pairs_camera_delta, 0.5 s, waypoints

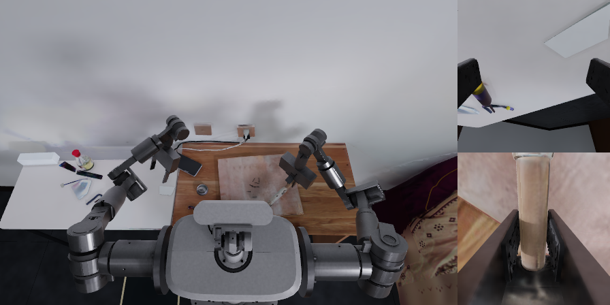R 303 146 1289, 2 51 86, -67 -63 39, 20. L -342 104 1311, -34 75 57, 70 61 -38, 93. Camera 1251, -2 -51 -86

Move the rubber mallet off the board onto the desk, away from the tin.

R: position x=+163 y=-7 z=+3 rotation rx=-0.4 ry=-5.0 rz=-8.6 grip=-20 | L: position x=-4 y=+0 z=+1 rotation rx=-0.1 ry=-0.1 rz=+0.2 grip=+1
